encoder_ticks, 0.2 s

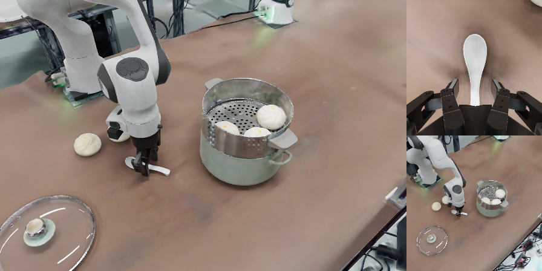R joints -1 22 -1 -138 0 160 97, 491 -15 29, 0 0 -100, -59 81 0, 52. Camera 1017 -219 718, -55 42 -72, 59 80 1
2036,2296,2041,476,2046,3868,3155,52

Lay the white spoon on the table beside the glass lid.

2031,2309,2046,485,2058,3871,3141,52
